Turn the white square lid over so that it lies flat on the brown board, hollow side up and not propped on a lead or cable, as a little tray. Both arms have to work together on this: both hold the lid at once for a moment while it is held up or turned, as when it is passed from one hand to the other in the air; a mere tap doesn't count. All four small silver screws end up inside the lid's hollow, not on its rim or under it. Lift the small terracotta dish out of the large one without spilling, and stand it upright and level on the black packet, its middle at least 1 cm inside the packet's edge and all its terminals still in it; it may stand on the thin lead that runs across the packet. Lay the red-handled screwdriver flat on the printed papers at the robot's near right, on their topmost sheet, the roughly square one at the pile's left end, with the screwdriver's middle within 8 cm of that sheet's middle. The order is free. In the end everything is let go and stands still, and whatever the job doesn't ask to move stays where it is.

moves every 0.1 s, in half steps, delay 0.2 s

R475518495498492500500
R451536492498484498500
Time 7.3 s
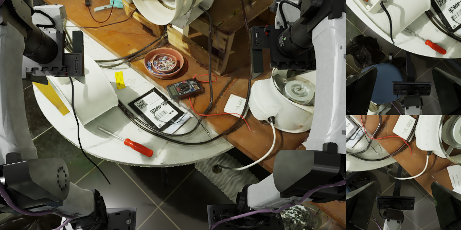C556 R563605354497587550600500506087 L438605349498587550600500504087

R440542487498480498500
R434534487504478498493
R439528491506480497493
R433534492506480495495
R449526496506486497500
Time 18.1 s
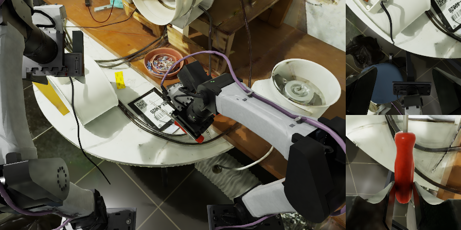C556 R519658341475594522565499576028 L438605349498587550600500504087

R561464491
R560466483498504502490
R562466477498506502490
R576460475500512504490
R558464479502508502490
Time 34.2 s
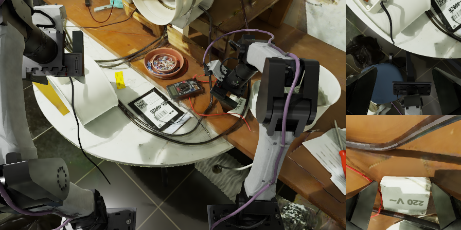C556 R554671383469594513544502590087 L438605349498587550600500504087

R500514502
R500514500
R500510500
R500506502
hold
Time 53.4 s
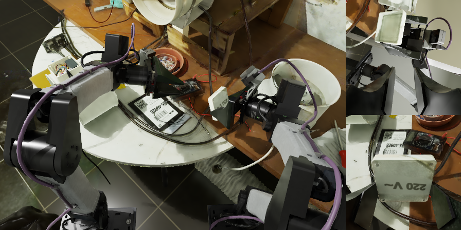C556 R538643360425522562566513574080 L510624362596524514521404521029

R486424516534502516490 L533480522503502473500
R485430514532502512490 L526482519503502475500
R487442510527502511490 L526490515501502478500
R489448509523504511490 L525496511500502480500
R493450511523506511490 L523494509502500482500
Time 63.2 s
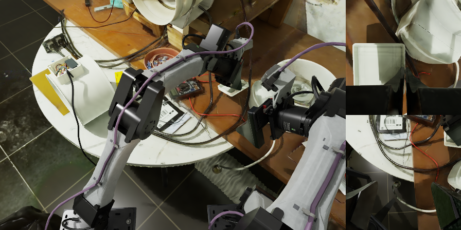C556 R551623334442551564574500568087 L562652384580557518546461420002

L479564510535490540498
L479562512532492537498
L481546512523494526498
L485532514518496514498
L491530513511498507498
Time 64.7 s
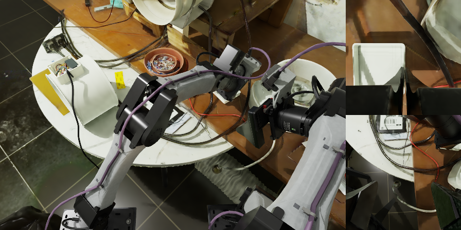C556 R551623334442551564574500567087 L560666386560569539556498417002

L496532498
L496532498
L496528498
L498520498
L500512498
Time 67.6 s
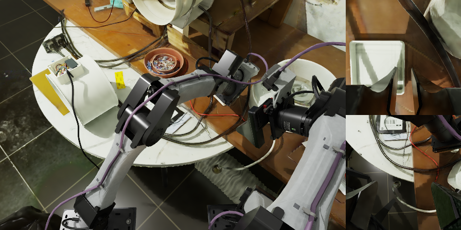C556 R551623334442550564574500568087 L560671385559570539556499417021

L502430504
L500400504502498500511
L500372504502498500511
L471384493498496502506
L437412479493492509500
L426440470489490511500
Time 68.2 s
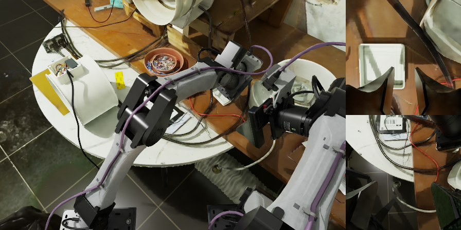C556 R551623334442550564574500568087 L560663386559571538556499417032

L414448470489488513500
L404454475491486513500
L398462471489486513500
L396466470489486513500
L398466471491488513500
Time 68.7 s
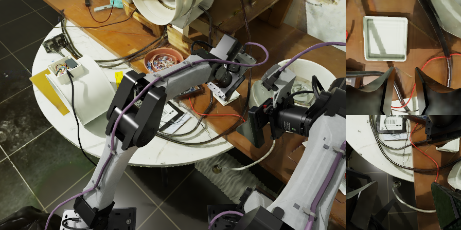C556 R551623334442550564574500568087 L549660380551579533559496419032

L400468469492488515500
L402470469492490515500
L402472469492492515500
L400476467490494515500
L397480465490498517500
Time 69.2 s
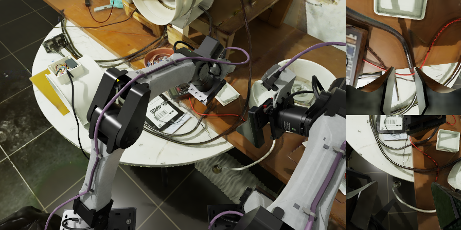C556 R551623334442550564574500568087 L531662374541587528565495424032

L397482463490500517500
L399484461490500517500
L401484461490500517500
L401486463490500517500
L401486461490500517500
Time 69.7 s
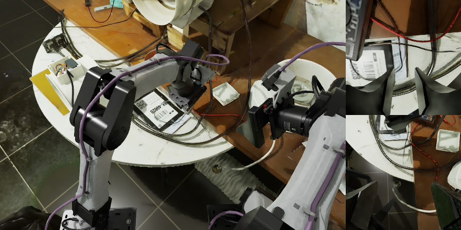C556 R551623334442550564574500568087 L514665369531593520568494427032

L399488461490498517500
L399490459488496519500
L399490459488496519500
L398490457488494519500
L400492455490494519500
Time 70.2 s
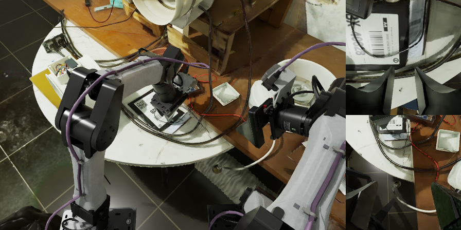C556 R551623334442550564574500568087 L497669364521597513571494430032

L407488458492494519500
L428484466494496515500
L439480473495498513500
L445480474495498513500
L446480472495498513500
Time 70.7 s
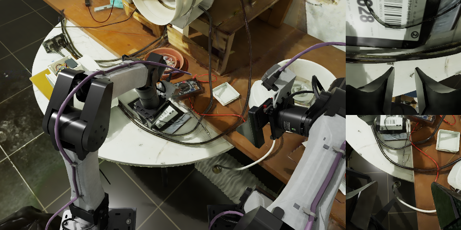C556 R551623334442550564574500568087 L482673358512599507575496434032

L453478473495498511500
L457478475495498509500
L461476476495500509500
L463476476495500509500
L465476474495500509500
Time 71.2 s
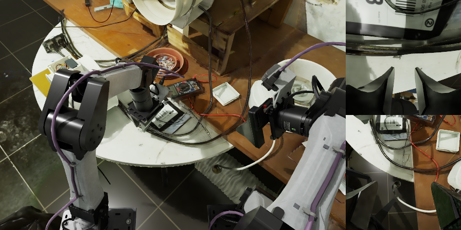C556 R551623334442550564574500568087 L476675357508600505577497436032

L465476474495500509500
L469474473497500508500
L473472477497500506500
L480470480
L482470482
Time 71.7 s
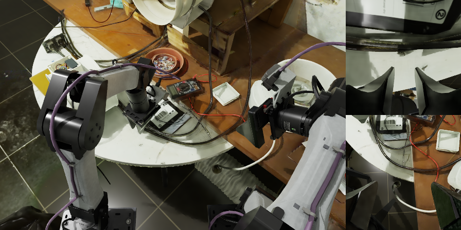C556 R551623334442550564574500568087 L473676355505600503577498437032

L482470482
L482470482
L484474484
L488484487
L495496491
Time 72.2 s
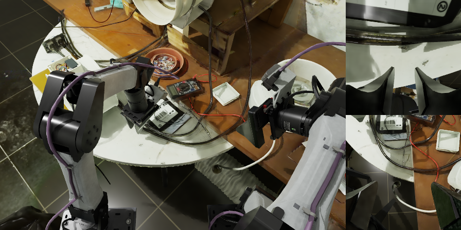C556 R551623334442550564574500568087 L471674354505600504578499437032

L497500494
hold
hold
L502502504
L502502504
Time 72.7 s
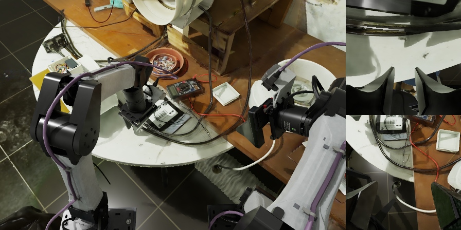C556 R551623334442550564574500568087 L470672353503600502577499437032

L502502504
L502502504
L502502504
L502502504
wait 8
L510514515
L515526526
L515528528
L516530530
L515524526
L517522528
L517518522
L514518517
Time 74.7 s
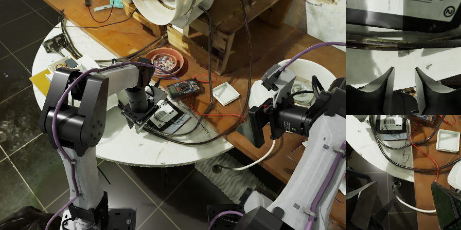C556 R551623334442550564574500568087 L471677356503600501577498437032

L511518511
L509522509
L509526507
L509528505
L508524499
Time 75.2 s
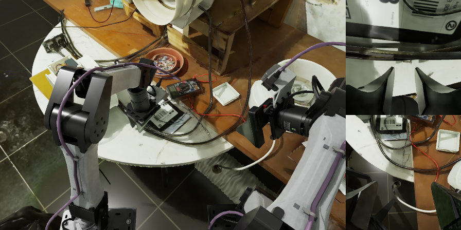C556 R551623334442550564574500568087 L472679359503600503577499436032

L506518497
L506514495
L505514493
L505514491
L503514492
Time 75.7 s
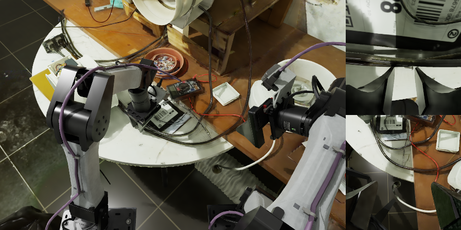C556 R551623334442550564574500568087 L473681360504600504577500436032

L503514492
L501510492
L499506492
L499504494
L497504494
L497504494
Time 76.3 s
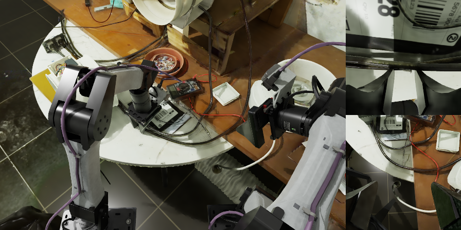C556 R551623334442550564574500568087 L473682360503600503578499437032

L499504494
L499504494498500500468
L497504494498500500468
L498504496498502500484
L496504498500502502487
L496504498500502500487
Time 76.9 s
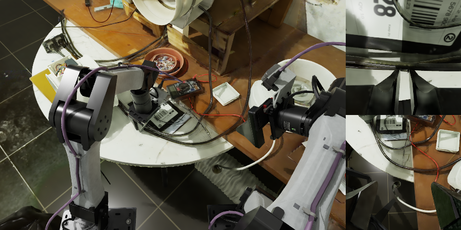C556 R551623334442550564574500568087 L474682359503600503578499437014

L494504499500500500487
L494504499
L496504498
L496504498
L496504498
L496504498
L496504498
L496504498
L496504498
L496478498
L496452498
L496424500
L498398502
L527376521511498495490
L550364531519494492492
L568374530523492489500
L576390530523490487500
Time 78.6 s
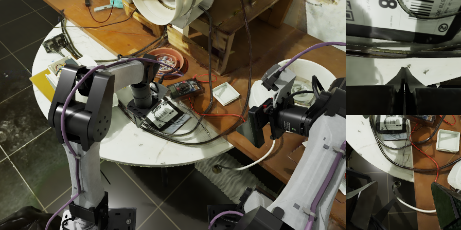C556 R551623334442550564574500568087 L475674360503600502578499438000

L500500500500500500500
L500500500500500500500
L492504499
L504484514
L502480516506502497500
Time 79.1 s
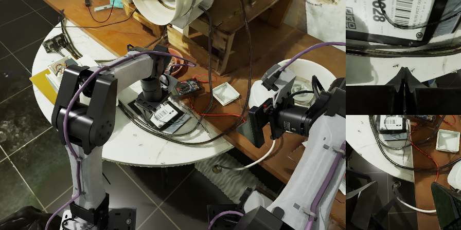C556 R551623334442550564574500568087 L483669362505600506579500439000

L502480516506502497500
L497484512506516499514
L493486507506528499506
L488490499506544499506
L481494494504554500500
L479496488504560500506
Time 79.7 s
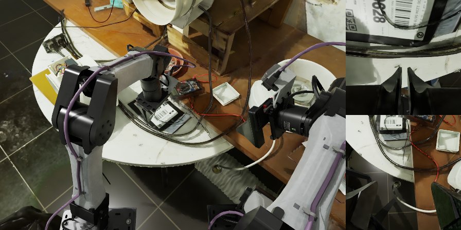C556 R551623334442550564574500568087 L483669362505600506575500434006

L481490488506562499500
L483486492508564497506
L483484494509564495500
L483486494509566495517
L483488494507566495515
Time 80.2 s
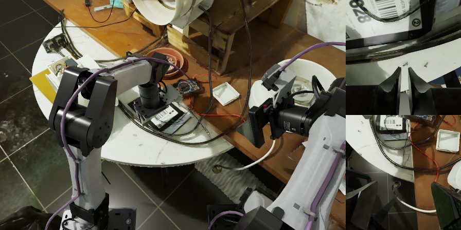C556 R551623334442550564574500568087 L478672359503600502550500413012

L483488494507564495509
L483488496507564493500
L488486497505548493500
L490484499505544493500
L494486499505542493500
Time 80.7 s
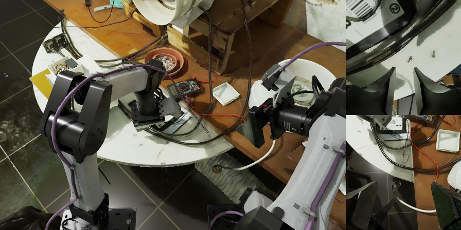C556 R551623334442550564574500568087 L474674356503600500516499401027

L491488493505542493500
L489488491505542493500
L489488493505542493500
L491488495505540493500
L498486498505528491500
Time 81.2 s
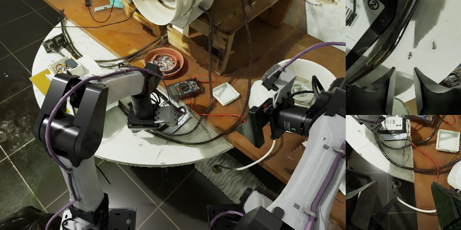C556 R551623334442550564574500568087 L471674354502600499493499400027

L500484500505518491500
L502484502505512491500
L504484500505508491500
L504484500505506491500
L504484498505504491500
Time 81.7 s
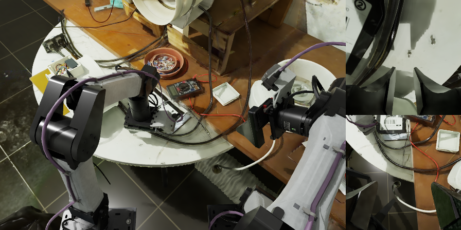C556 R551623334442550564574500568087 L470675354502600498480499402027

L504484500503502494500
L504492500
L504500498
hold
hold
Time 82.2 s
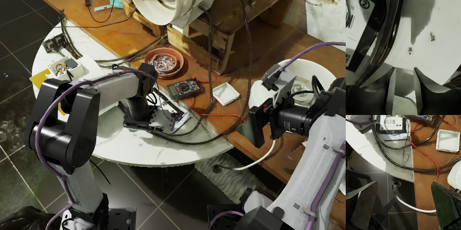C556 R551623334442550564574500568087 L470673354505600501478502402027

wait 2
L497516494496500500500
L497528490
L496538486494498503500
L499540488494498503500
L500532496
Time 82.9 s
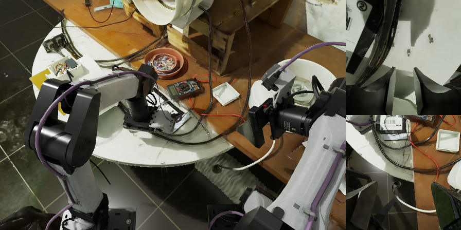C556 R551623334442550564574500568087 L470674353506600500478501402027

L502534498
L502536498
L502538496494498503500
L500538496494498503500
L500538496
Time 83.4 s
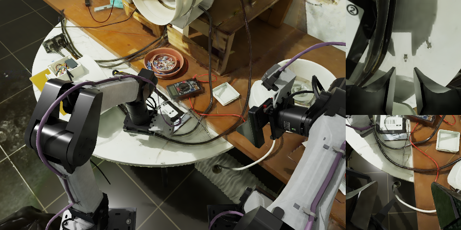C556 R551623334442550564574500568087 L470677352506600499478501402027

L502534496
L502528496
L502522496
L500520496
L499520494
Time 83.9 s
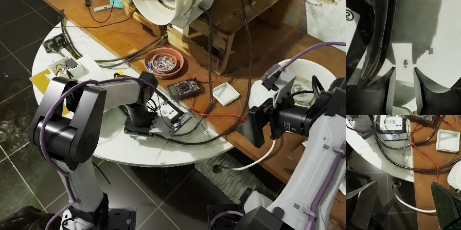C556 R551623334442550564574500568087 L470680352505600499478500402027

L499520494
L499518494
L500510496
L500504498
hold
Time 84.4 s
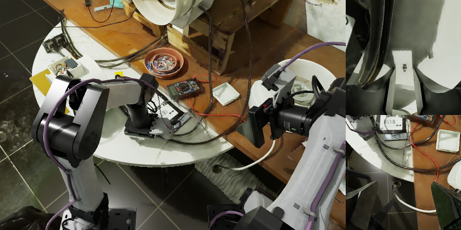C556 R551623334442550564574500568087 L470682352505600497478498402027

L500502500500498500472
L500502500500498500472
L500502498498498500486
hold
hold
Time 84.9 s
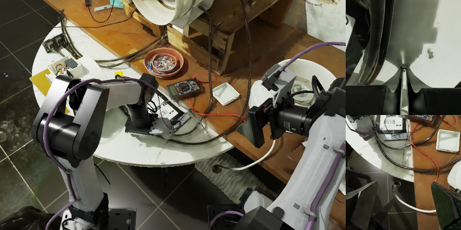C556 R551623334442550564574500568087 L470682352505600498479499402005

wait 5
L500482498
L500462498
L502440500
L504420502
L526414515505490493496
L547414523509478489496
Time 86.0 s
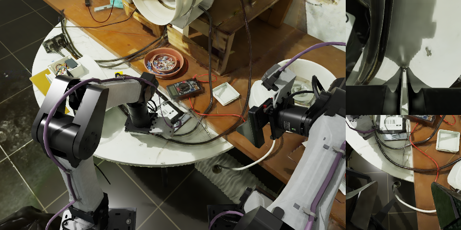C556 R551623334442550564574500568087 L470680352504600496480497402005

L542426519511480489496
L557440524510474485496
L563456525510468483496
L557460526510472485496
L566468533512468483496
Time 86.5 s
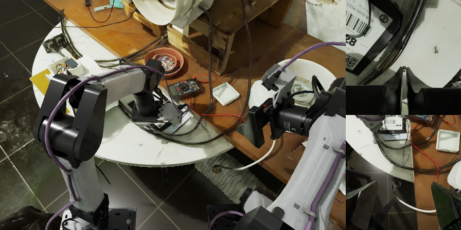C556 R551623334442550564574500568087 L477671357510599501491502400005

L573472540514464480496
L567472543514468482496
L578466549518466480496
L582462551520464478496
L572462546518470480496
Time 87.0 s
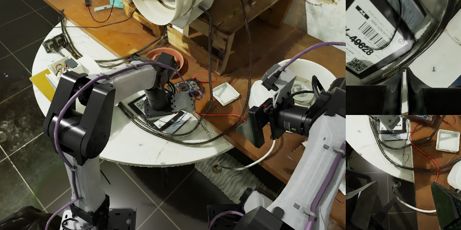C556 R551623334442550564574500568087 L489669360516598506510505401005

L580458547520468478496
L584454549519464476496
L576456546520468478496
L582454545520466478496
L584450547522464477496
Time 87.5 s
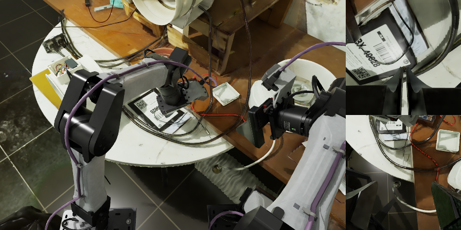C556 R551623334442550564574500568087 L501667365523596515530508405005

L576450546522468479496
L578448549524464479496
L579446553524460479496
L569448555524464481496
L573450558526462479496
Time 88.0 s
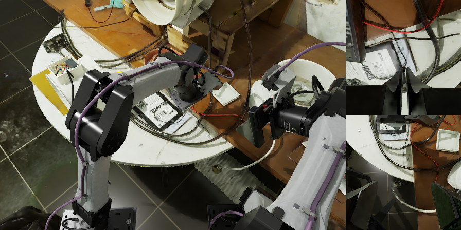C556 R551623334442550564574500568087 L515664367529593523547507412005

L578450564528458479496
L565452561526464481496
L570454568528462479496
L571456572528458477496
L560456570528464481496
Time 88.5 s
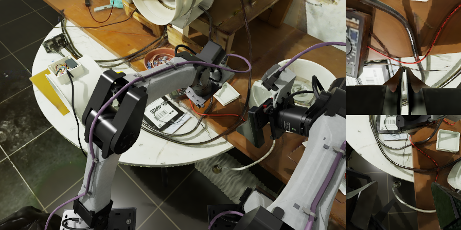C556 R551623334442550564574500568087 L529662372531589534564507423005

L565460575530462478496
L567462579530458476496
L559460576530464478496
L561464580530460478496
L562464583530458478496
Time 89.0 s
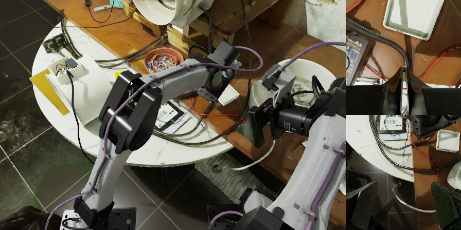C556 R551623334442550564574500568087 L539663380530584545578505438005

L557458580530464478496
L551466573530466480496
L542468566528468483496
L544466567528468481496
L542464564526472483496
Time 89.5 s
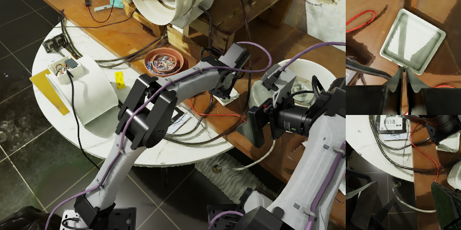C556 R551623334442550564574500568087 L548667389526579556589503454005

L528458551524478485496
L519460542523484489496
L512464535521488492496
L514470533521490492496
L514476531519492492496
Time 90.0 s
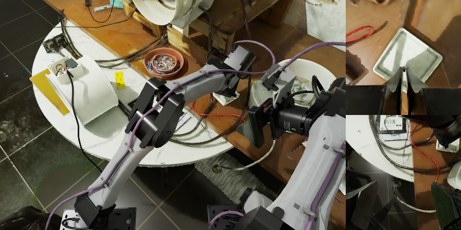C556 R551623334442550564574500568087 L553669394523576561593501464005

L511484527517492494496
L509494523516494496496
L506496521516494498496
L504492522516494498496
L507484523516494498496
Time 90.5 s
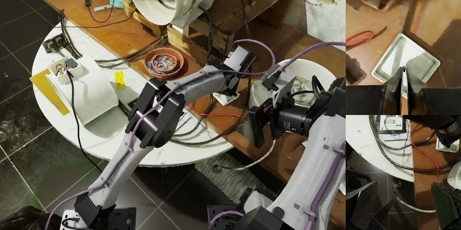C556 R551623334442550564574500568087 L554670395524574563594499465005

L507478523516494496496
L507476523516494496496
L507476523516494496496
L507476523516494496496
L504478520514494498496
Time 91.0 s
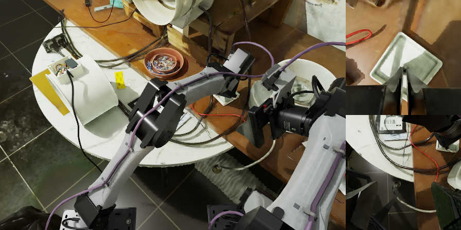C556 R551623334442550564574500568087 L554671395524573563594499465005

L504484514510496499496
L501488508506498499496
L500492504
L500494502
hold
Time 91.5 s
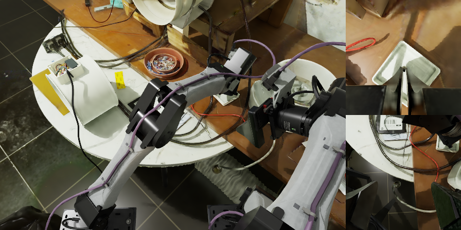C556 R551623334442550564574500568087 L554669398523569568595501467005

hold
hold
L500498500500500500514
L500498500500500500512
L500498498500500500509
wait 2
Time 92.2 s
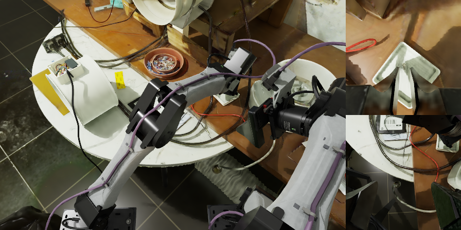C556 R551623334442550564574500568087 L555669398523569569595501468016

hold
L498462498500502500512
L496428496498502500512
L476416481494508505508
L458410467493516507500
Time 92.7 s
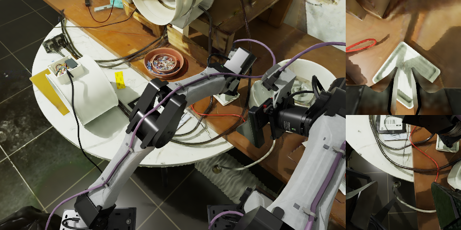C556 R551623334442550564574500568087 L554668398523569568595501468023

L444428452487520512500
L435434439485526514500
L429440440485528514500
L418452435481532514500
L440460453485526510500
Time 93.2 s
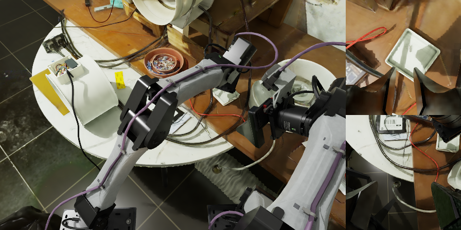C556 R551623334442550564574500568087 L548659391523573564592505461027

L440468451485526510500
L437476443483530512500
L423482428480532514500
L418482431479534512500
L418486435481534512500
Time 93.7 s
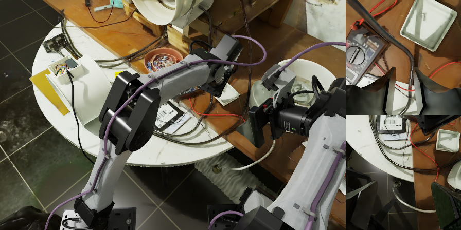C556 R551623334442550564574500568087 L536657383523581554586510449027

L418492435481536512500
L444492450485528508500
L444500448483528508500
L441506446483530508500
L426514438479532510500
